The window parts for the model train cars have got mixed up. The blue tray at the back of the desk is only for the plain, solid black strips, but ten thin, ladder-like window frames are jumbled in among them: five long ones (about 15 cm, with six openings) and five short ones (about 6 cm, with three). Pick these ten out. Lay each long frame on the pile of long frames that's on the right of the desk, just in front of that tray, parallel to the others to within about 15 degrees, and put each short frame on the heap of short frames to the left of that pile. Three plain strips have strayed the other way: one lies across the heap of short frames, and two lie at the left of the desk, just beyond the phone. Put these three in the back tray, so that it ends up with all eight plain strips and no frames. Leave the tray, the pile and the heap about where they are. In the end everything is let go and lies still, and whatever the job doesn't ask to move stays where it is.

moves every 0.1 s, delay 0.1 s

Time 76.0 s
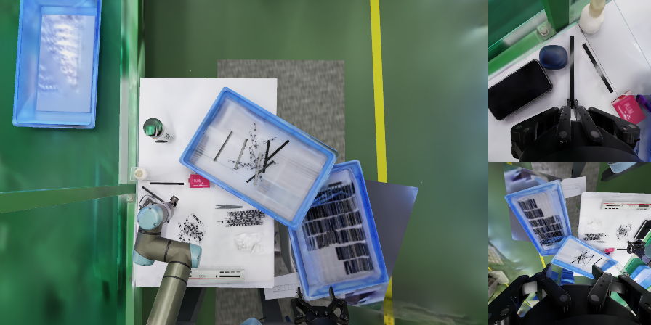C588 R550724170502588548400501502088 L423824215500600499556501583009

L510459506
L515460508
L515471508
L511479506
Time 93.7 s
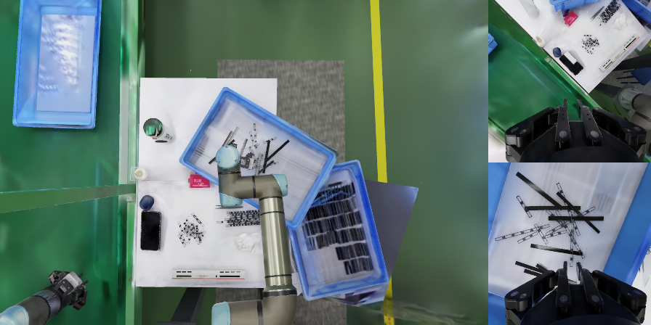C588 R487817265500600500480500402023 L370747167499600500569500428023

hold
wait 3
R500505500500501500493
R500510500500501500493
R500515500500500500494
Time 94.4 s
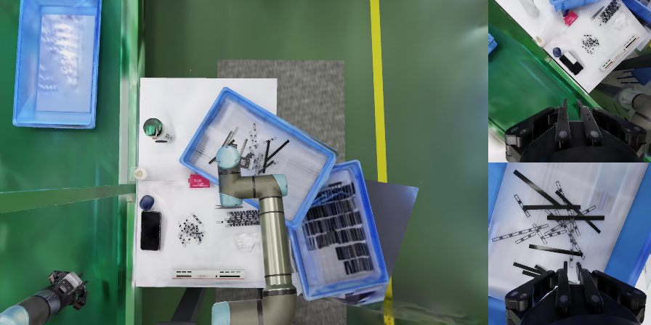C588 R487819265500600500479500402019 L370747167499600500569500428023

R500515500
R500513500
R500510500
R500506500
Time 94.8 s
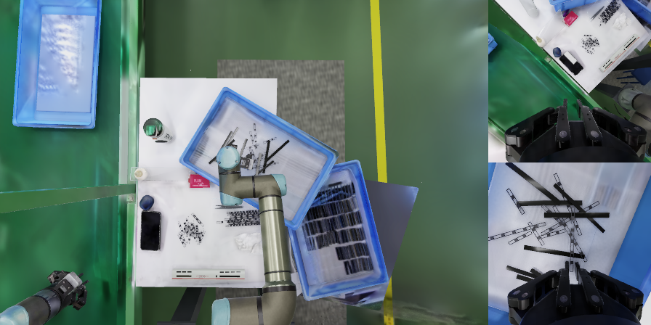C588 R487824265500600500480500402016 L370747167499600500569500428023

R500503500
hold
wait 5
R500501499500501500491
R500501499500501500491
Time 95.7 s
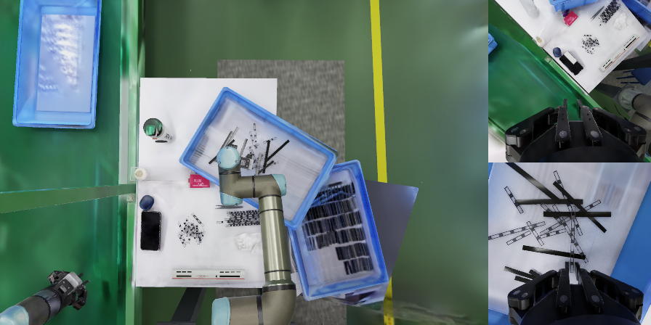C588 R487825265500600501480501402015 L370747167499600500569500428023

R500501499499501500492
hold
R500494500
R500490500
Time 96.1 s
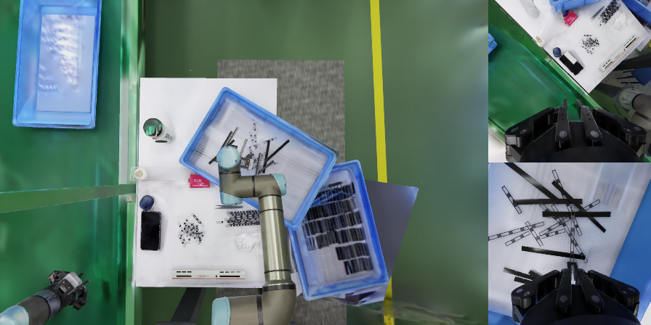C588 R487825265500600500479500402007 L370747167499600500569500428023

R500475498
R501463497
R502456491
R504458486
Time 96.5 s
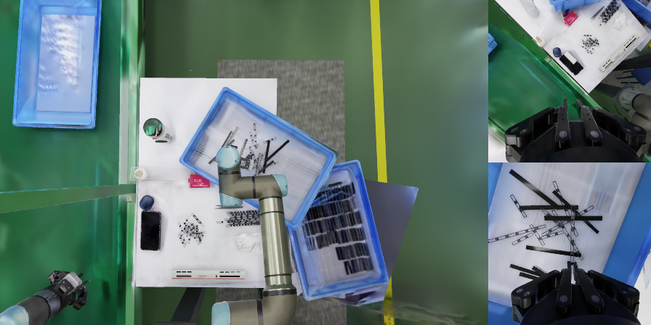C588 R487817263500600499479499402007 L370747167499600500569500428023

R504468486
R503478489
R502490495
R501494498
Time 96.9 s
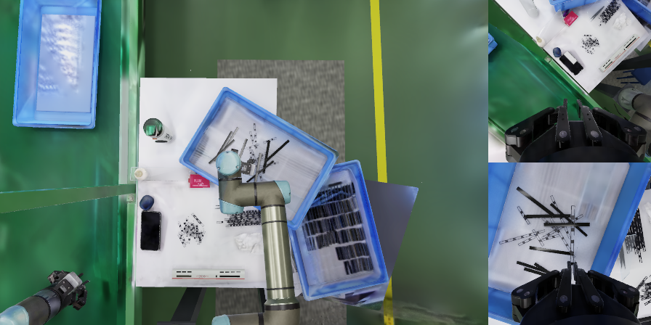C588 R488807259500600499479499402007 L370747167499600500569500428023

R501497500
R500497500
R500497500
R500497501
R500497501
R500498501
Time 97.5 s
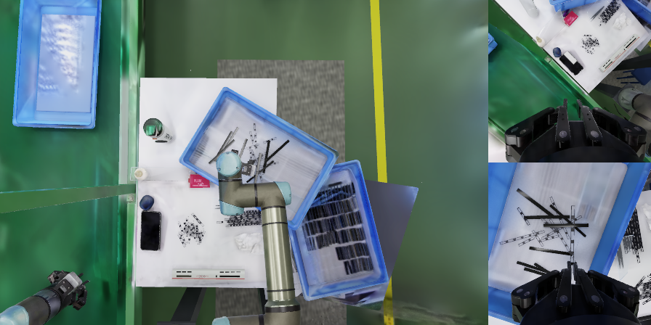C588 R488807259500600500479500402007 L370747167499600500569500428023

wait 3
R500492496500499500500
R500484491
R498479468500496500500
R497481448500495500500
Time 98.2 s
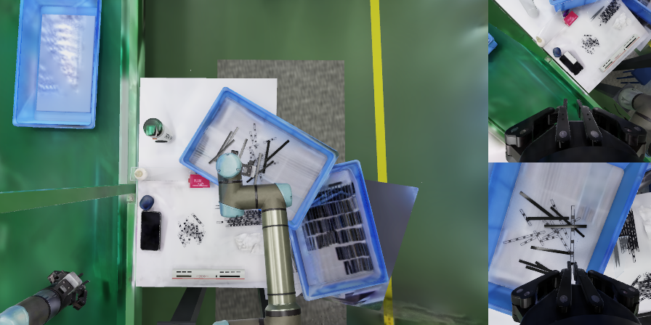C588 R488803257500600500480500402007 L370747167499600500569500428023

R495486427501492501500
R495492421501491502500
R494498415500489502500
R494500415500489502500
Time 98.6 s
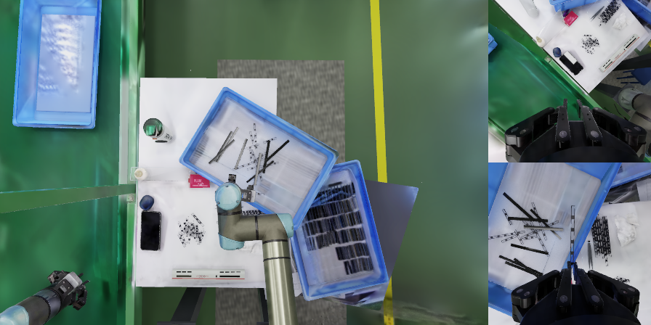C588 R487798232498600501489500401007 L370747167499600500569500428023

R495506426500490501500
R496513437500492501500
R498531462500494501500
R498546478500495501500
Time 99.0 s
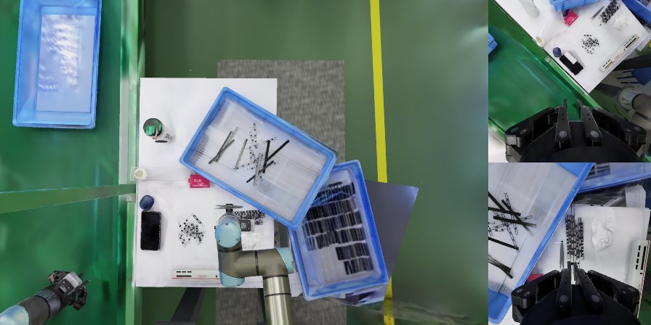C588 R485800207497600500501501400007 L370747167499600500569500428023

R499556494500496501500
R500556497499497500500
R500543499
R501531498
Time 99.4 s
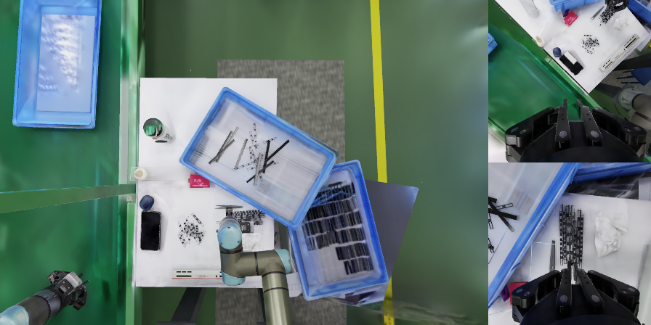C588 R485818204496600501506501400007 L370747167499600500569500428023

R500515498
R500508498
R500503499
R500502499
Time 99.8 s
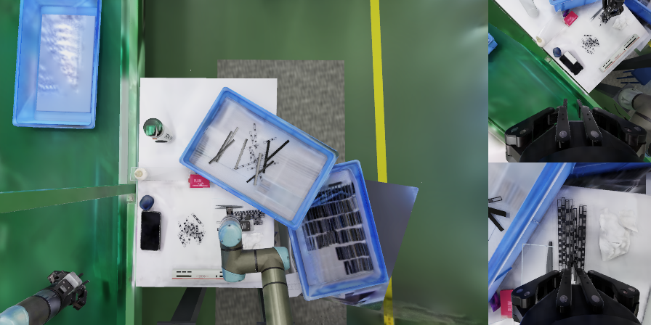C588 R485823204496600500506500400007 L370747167499600500569500428023

R500502499
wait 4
R500500499500500500516
R500500500500500500516
R500491500500500500514
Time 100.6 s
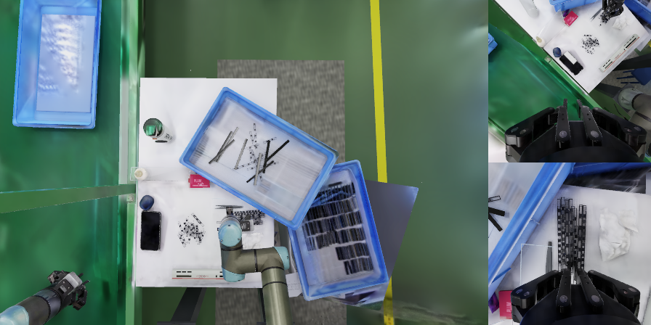C588 R485824203496600500506500400015 L370747167499600500569500428023

R500480501
R503459508500498500500
R506445514500497500500
R514440532501494499500
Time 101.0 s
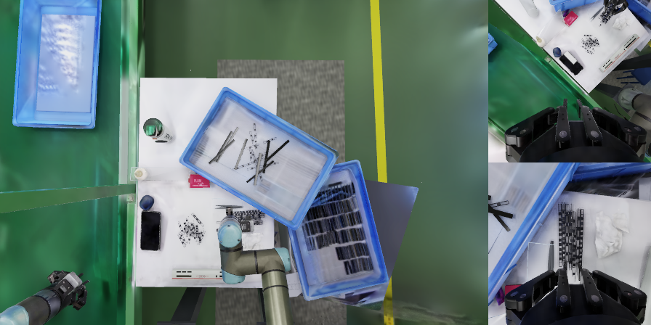C588 R485815204496600499507499400023 L370747167499600500569500428023

R519445544501494499500
R527459563501492499500
R530471569500492499500
R533486576500491499500
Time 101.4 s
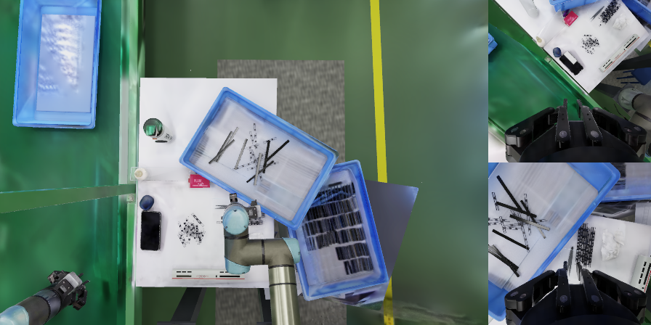C588 R493797221497600500515500401023 L370747167499600500569500428023

R533492576500490499500
R534499577500490499500
R534500577501491499500
R534507576501492499500
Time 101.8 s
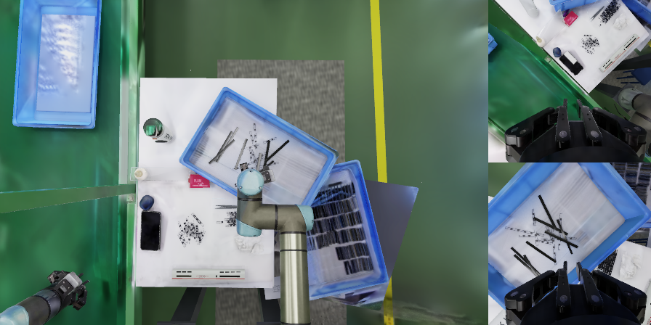C588 R504794249498600500527500404023 L370747167499600500569500428023

R533512576500492499500
R530527569500493499500
R528536563500495499500
R520546542
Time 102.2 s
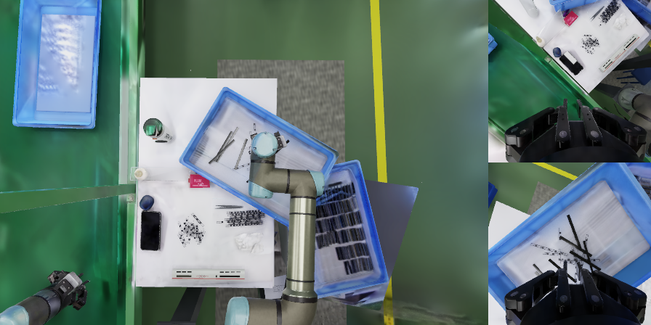C588 R515800275500600500536500407023 L370747167499600500569500428023

R514546529
R505538511
R503527507
R501513501
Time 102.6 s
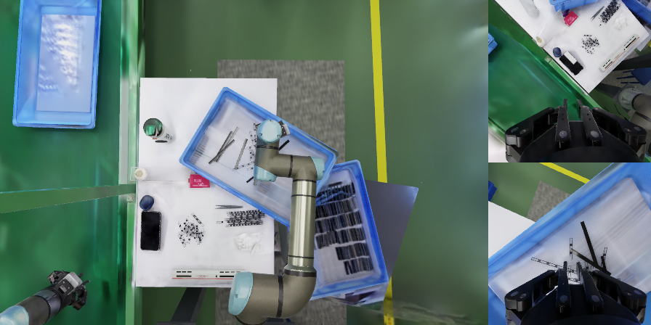C588 R520815285500600500537500407023 L370747167499600500569500428023

R501507500
hold
hold
hold
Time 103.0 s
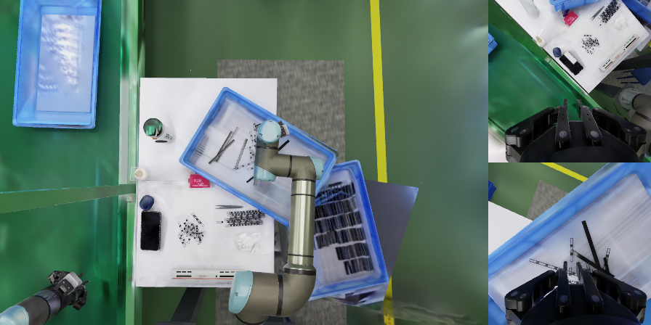C588 R520818285500600500537500407023 L370747167499600500569500428023

R501505500500500500493
R501510500500500500493
R500515500500500500494
R500517499
R500514500
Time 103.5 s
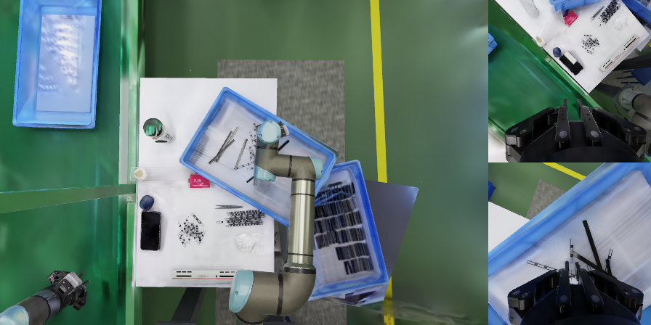C588 R520821285500600500537500407016 L370747167499600500569500428023

R500511500
R500507500
R500504500
R500502499
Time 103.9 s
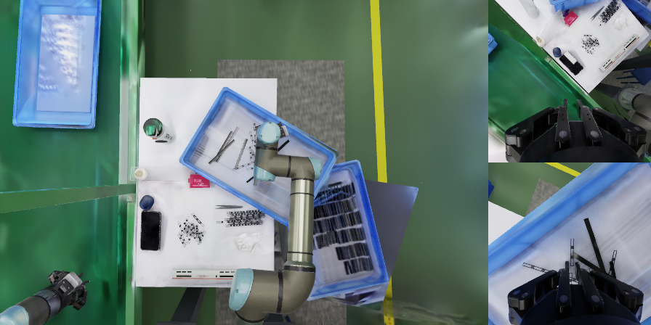C588 R520824285500600500537500407016 L370747167499600500569500428023

hold
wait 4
R500500500500500500491
R500500500500500500491
R500500500500501500492
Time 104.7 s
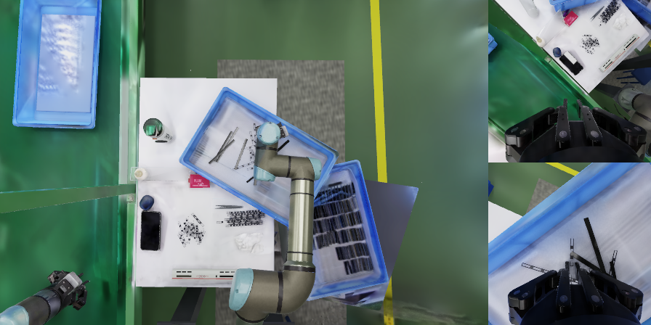C588 R520825285500600500537500407011 L370747167499600500569500428023

hold
R500495500
R500490500
R499475499
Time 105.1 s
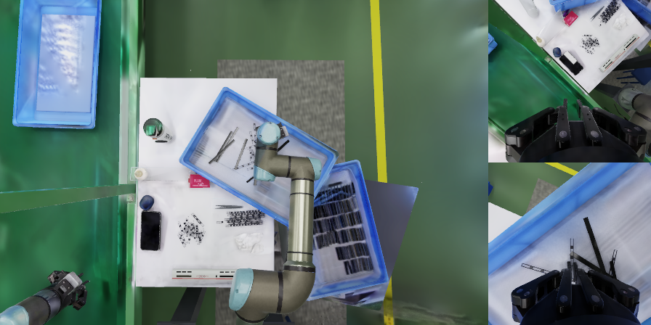C588 R520824284500600500536500407007 L370747167499600500569500428023

R497463499
R493457493
R489459489
R489469488
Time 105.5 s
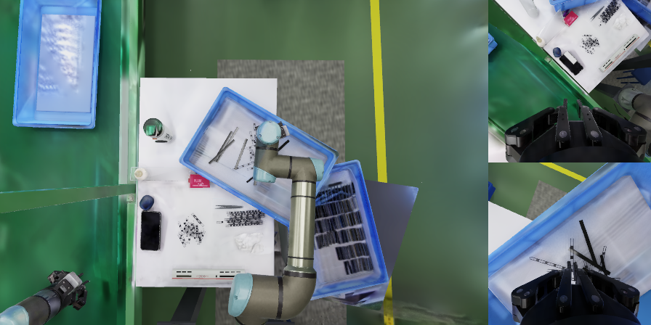C588 R519813283500600500536500407007 L370747167499600500569500428023

R491479491
R496491495
R498495498
hold
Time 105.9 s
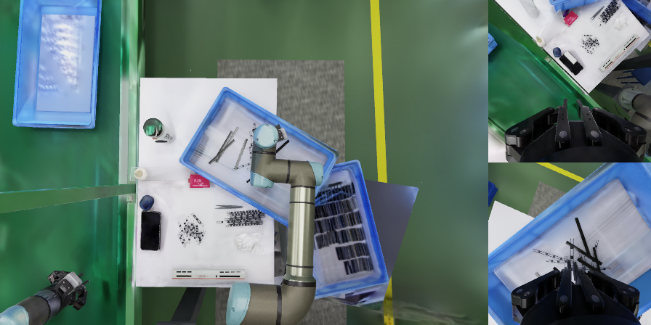C588 R516807280500600500536500407007 L370747167499600500569500428023

R499498501
R499498501
R499498501
hold
hold
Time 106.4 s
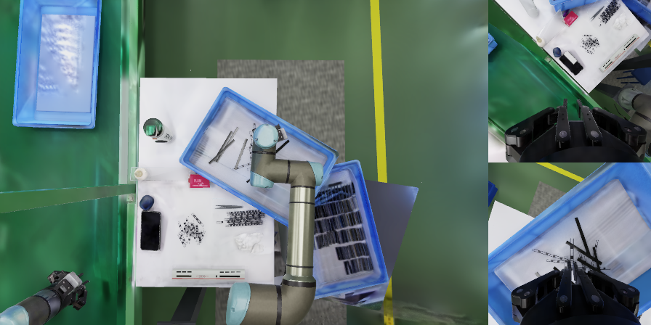C588 R516806280500600500536500407007 L370747167499600500569500428023

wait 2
R496494494
R491488489
R476486471
R464488459500499499500
R452492443
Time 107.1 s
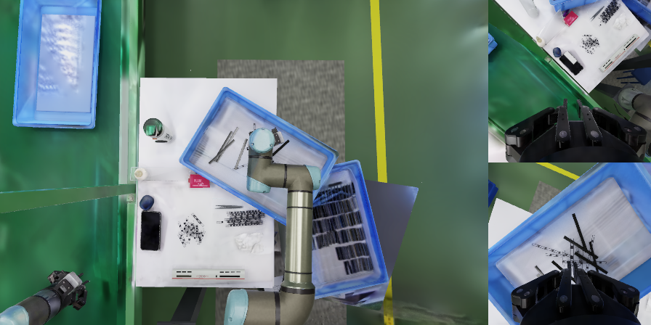C588 R511802274500600500536500407007 L370747167499600500569500428023

R448493440501499498500
R445497436
R445498437501500498500
R446500436
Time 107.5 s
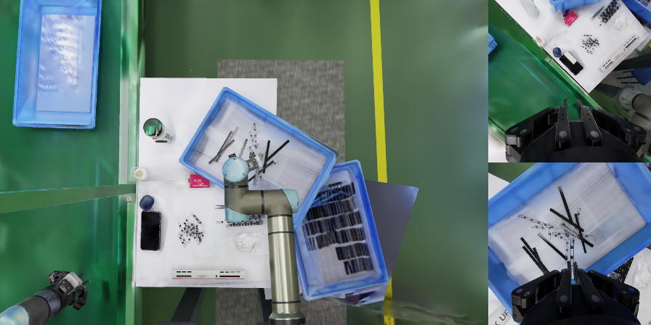C588 R492800252502600501537500407007 L370747167499600500569500428023

R446500436501500498500
R445500436501500498500
R445500437
R445501436501500498500
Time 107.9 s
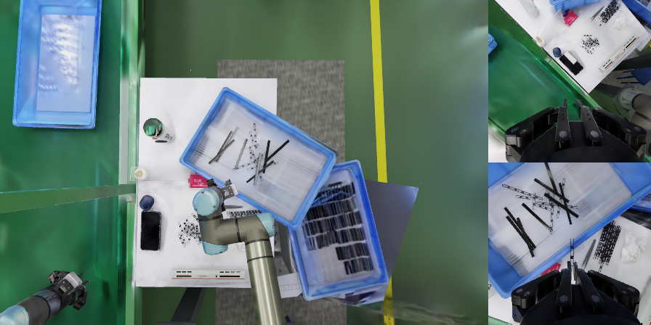C588 R472800229504600502537500407007 L370747167499600500569500428023

R446502436
R446507436501500498500
R447512437
R451526442500500498500
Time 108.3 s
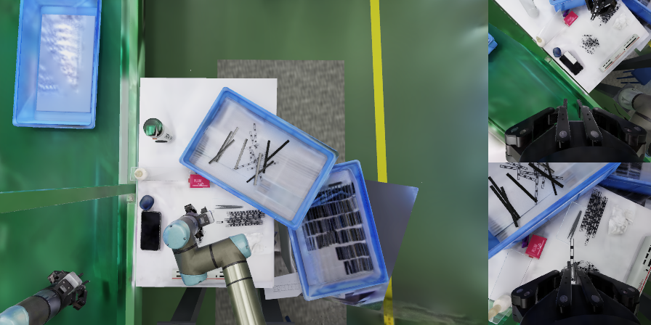C588 R453801206506600503537500407007 L370747167499600500569500428023

R455536447
R469546464
R481549476
R494540491
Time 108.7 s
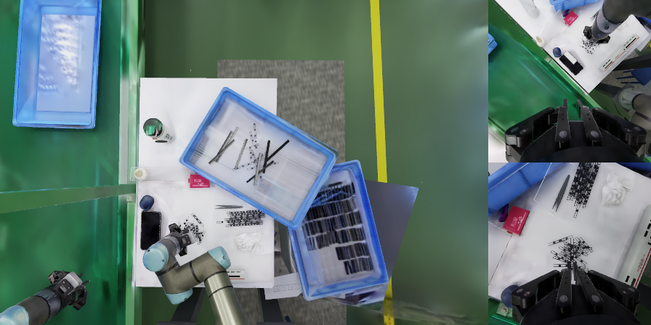C588 R438814190508600503537500407007 L370747167499600500569500428023

R497530495
R500515499
R501508498
R501502498
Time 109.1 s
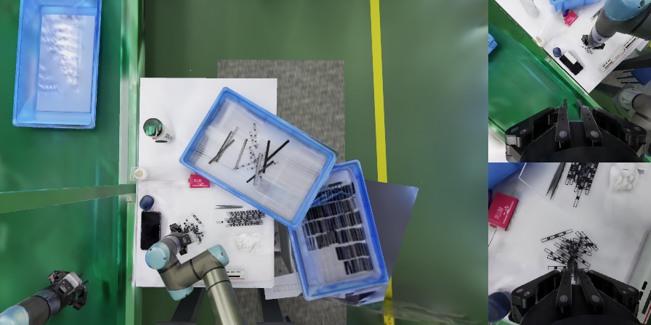C588 R437823188508600503537500407007 L370747167499600500569500428023

R501502499
hold
hold
R500501499500500500516
R500501499500500500516
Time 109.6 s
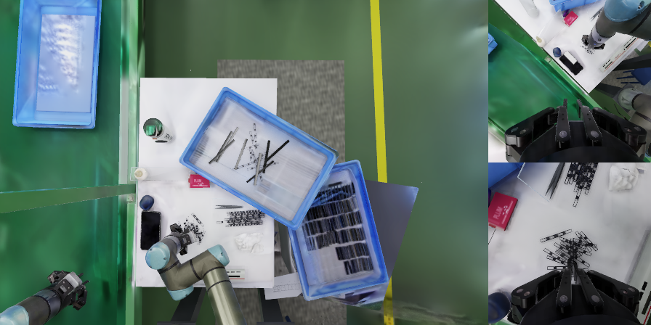C588 R437823188508600503537500407008 L370747167499600500569500428023

R500492500500500500514
R500483500
R505462504500496500500
R509449508500493501500
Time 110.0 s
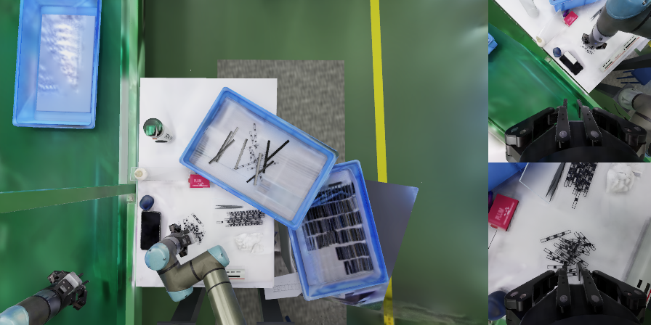C588 R437820188508600503538499407023 L370747167499600500569500428023

R523442518500487501500
R534446525500485502500
R548458535500481501500
R554468539500480502500
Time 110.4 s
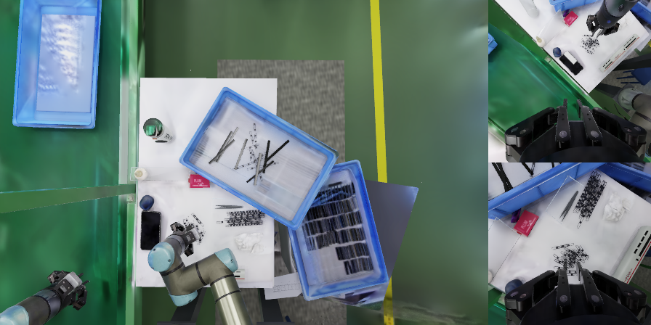C588 R446801194506600503552500414023 L370747167499600500569500428023

R558482543499478501500
R560487543499477502500
R560494544499476502500
R561498543499476502500
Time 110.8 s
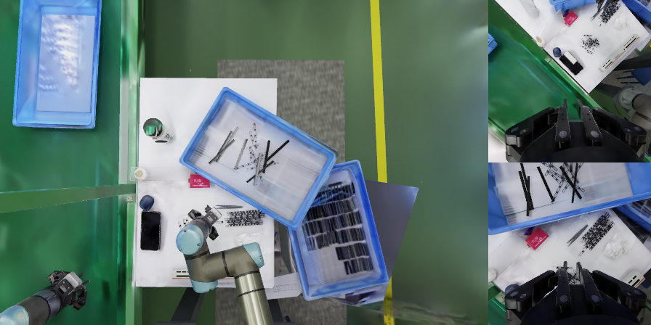C588 R467795209503600503573500432023 L370747167499600500569500428023

R560501543498477501500
R560502543498477501500
R560508543498478501500
R560513543499479501500
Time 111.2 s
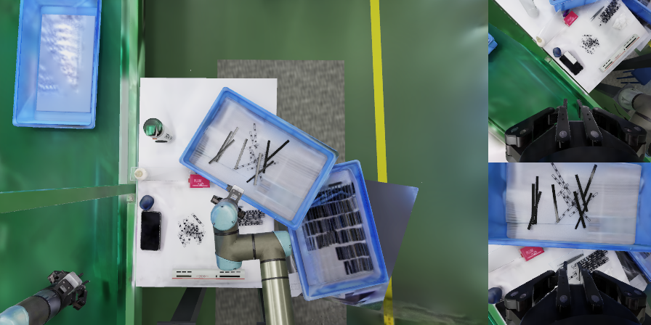C588 R489795225501600502590500456023 L370747167499600500569500428023

R555526539499482500500
R550535535499483500500
R534543524499488500500
R522543516499492500500
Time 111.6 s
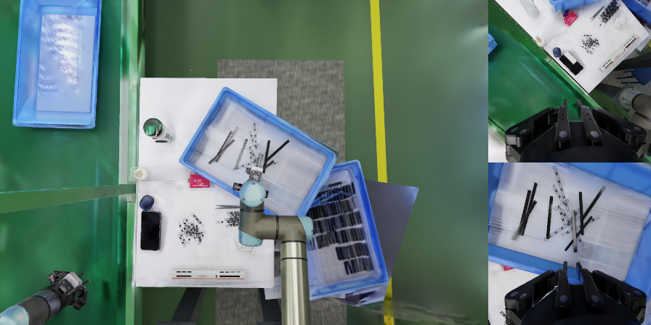C588 R508805238500600500597500477023 L370747167499600500569500428023

R508534507
R504526502
R501512500
R501506500
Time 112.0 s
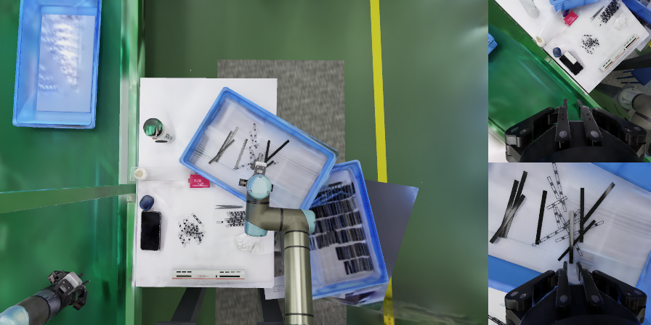C588 R511816241500600500598500482023 L370747167499600500569500428023

hold
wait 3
R500505500500500500494
R500511500500500500494
R500516500500500500495
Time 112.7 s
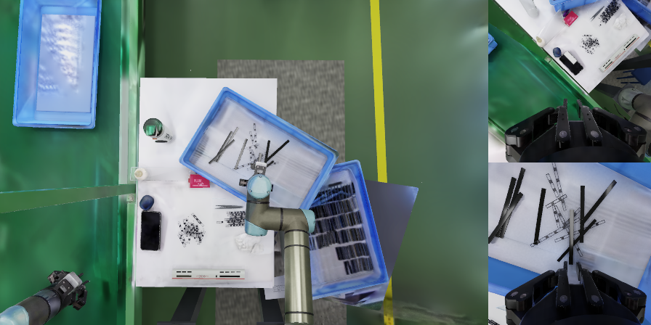C588 R511818241500600500598500482019 L370747167499600500569500428023

R500518500
R500515499
R500512499
R500507499
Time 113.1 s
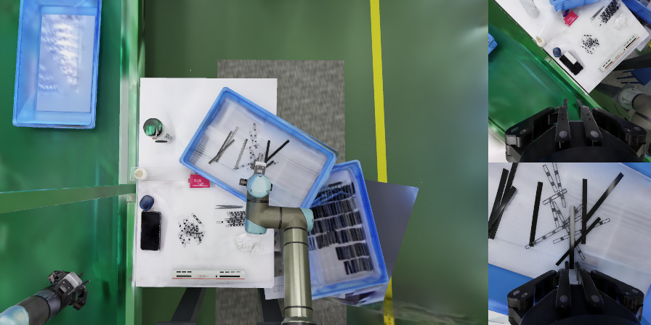C588 R511823241500600500598500482017 L370747167499600500569500428023

R500505499
R500503499
R500502499
hold
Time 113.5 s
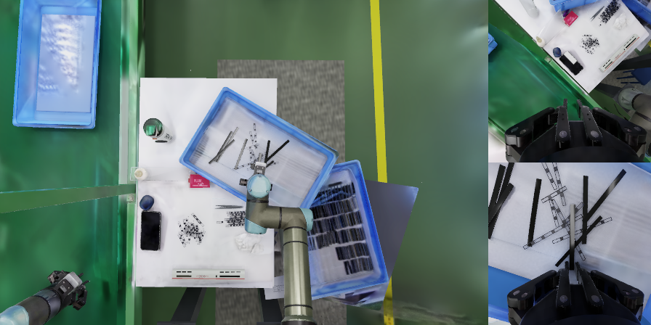C588 R511825241500600500598500482017 L370747167499600500569500428023

hold
R500501499500500500483
R500500499500500500483
R500500500500501500485
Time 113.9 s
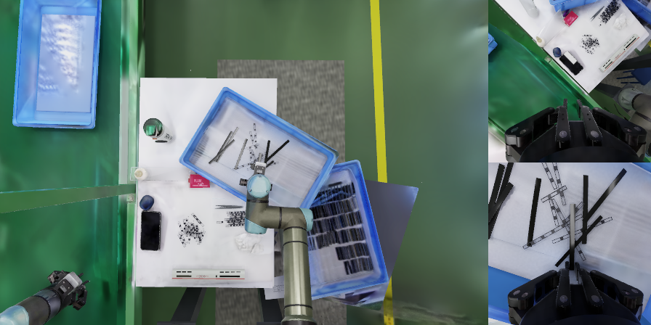C588 R511825241500600500598500482013 L370747167499600500569500428023

R500500500500501500491
R500494500500500500491
R500489500500499500490
R502475500
